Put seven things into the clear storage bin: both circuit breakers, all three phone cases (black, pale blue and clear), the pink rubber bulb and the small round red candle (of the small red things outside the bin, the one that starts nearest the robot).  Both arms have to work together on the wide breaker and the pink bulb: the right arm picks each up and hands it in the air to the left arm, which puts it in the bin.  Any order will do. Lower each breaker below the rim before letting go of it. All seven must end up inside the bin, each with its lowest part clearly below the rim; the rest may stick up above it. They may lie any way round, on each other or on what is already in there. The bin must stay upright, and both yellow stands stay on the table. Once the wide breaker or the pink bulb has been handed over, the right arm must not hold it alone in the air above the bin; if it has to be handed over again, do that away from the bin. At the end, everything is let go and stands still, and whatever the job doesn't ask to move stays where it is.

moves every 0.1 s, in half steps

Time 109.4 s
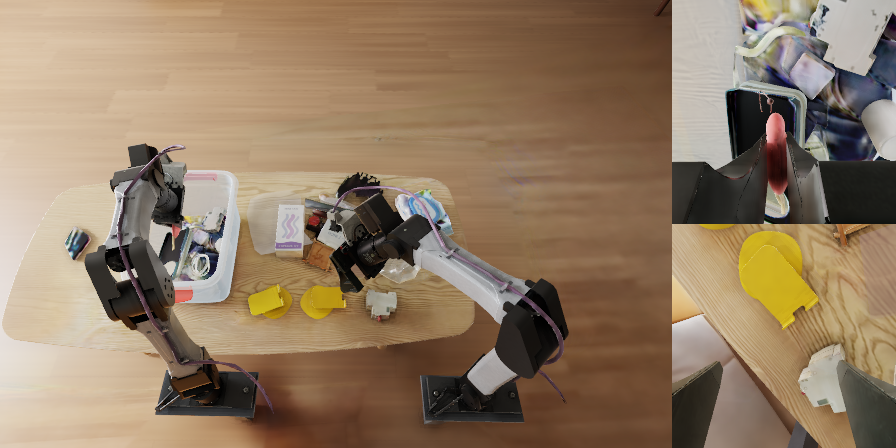C558 R511707340445583510555527579085 L395711382493593535600507501011

R573550466515452479500 L477552493488496510490
R572552470517452477500 L482532496491496506515
R567552471517454477500 L486528499491498504515
R550540476512464482500 L488528499491498502512
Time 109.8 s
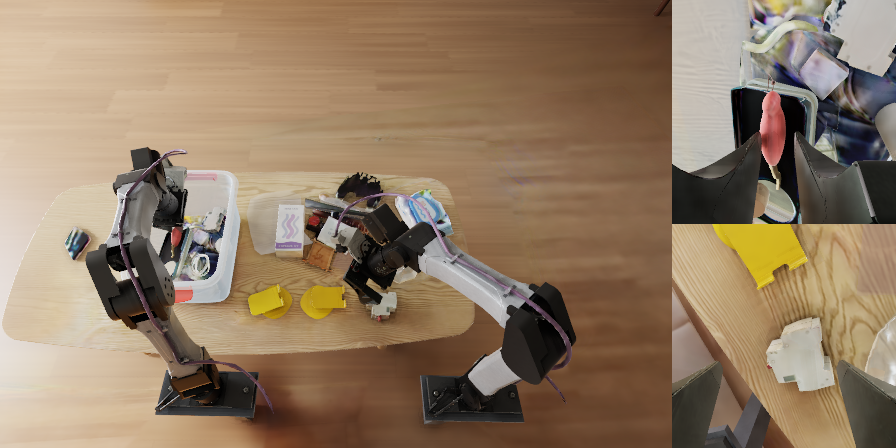C558 R520713338453588506539514591085 L394713381490594533599510502025

R543538479510470484500 L488528499494498501500
R537536481507472485500 L492524500494498501500
R535536479507474485500 L496514501
R531532478505478487500 L498508500
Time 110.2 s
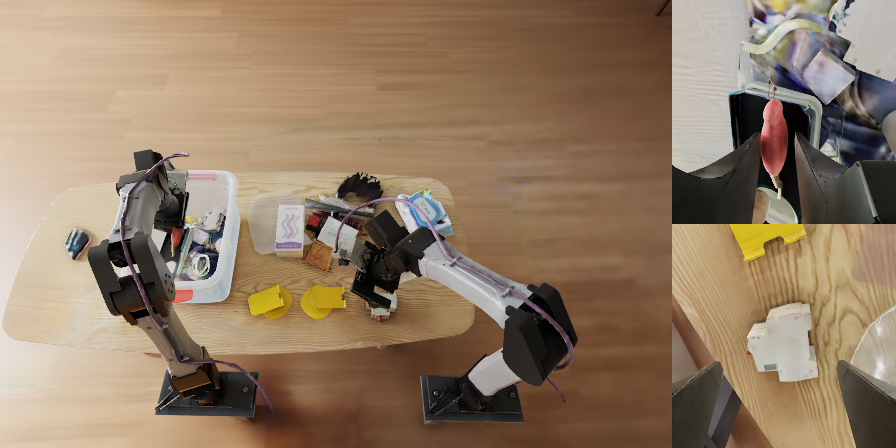C558 R525718337459591506527506596085 L393717381490595530599510502025

R527530479504480489500
R521528480502482490500
R516528481502484490500
R512528480502484490500
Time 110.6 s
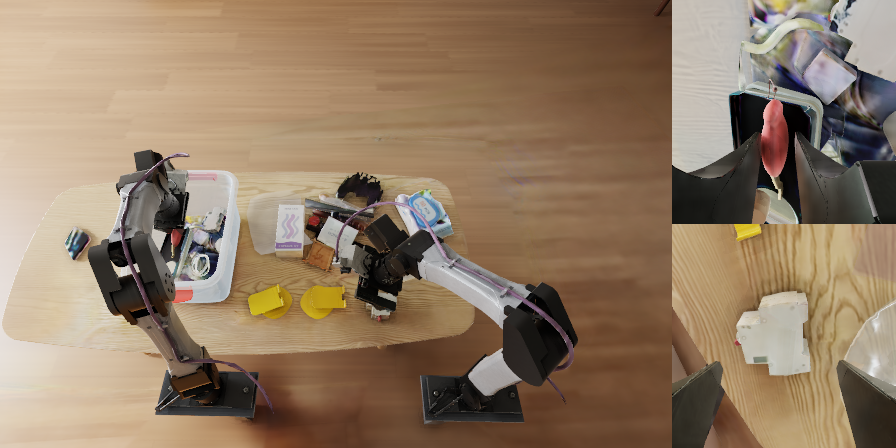C558 R527720337464593506520502598085 L393717381489595530599511502025

R510530480502484490500
R510526480501488494500
R508524481499492496500
R508520481497494497500
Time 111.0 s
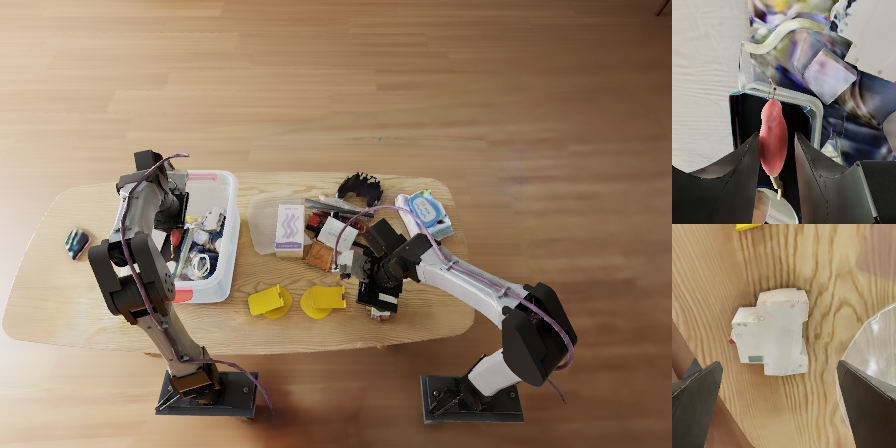C558 R528722337466594507515498599085 L393717381489595530599511502025

R504516480496496499500
R504514480494496499500
R505514478494496499500
R502510482
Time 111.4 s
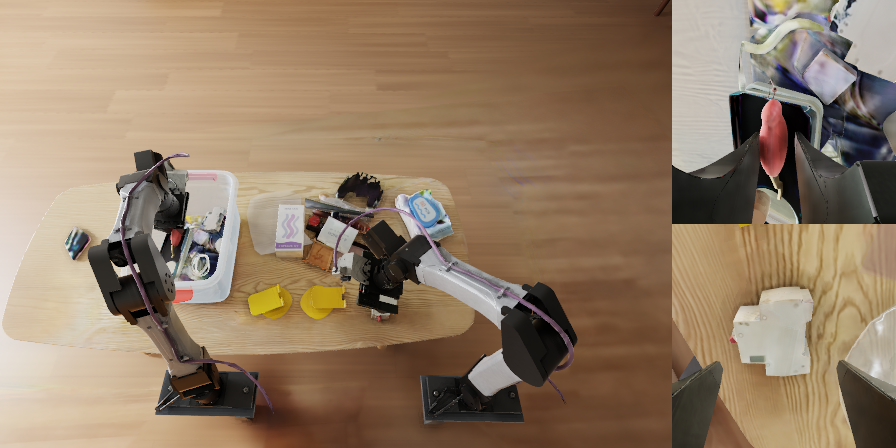C558 R529723336467594506514499599085 L393717381489595530599511502025

R501506486
R497500493
R497498495
R497498497
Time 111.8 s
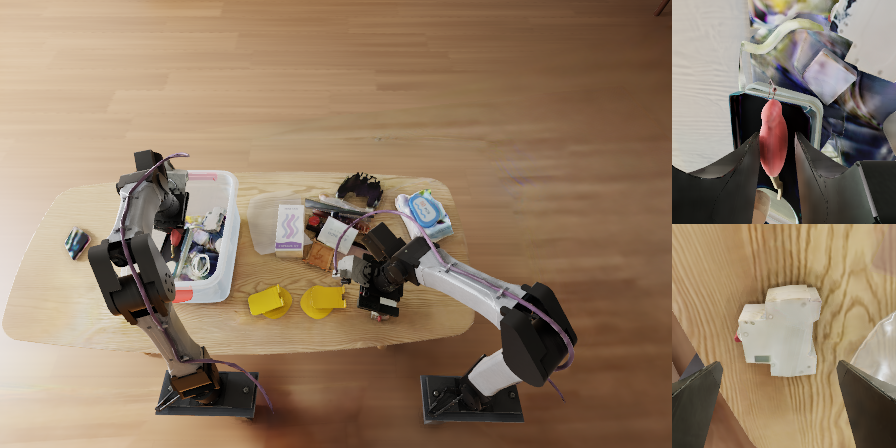C558 R529724335467594505514500599085 L393717381489595530599511502025

R498498498
hold
hold
hold
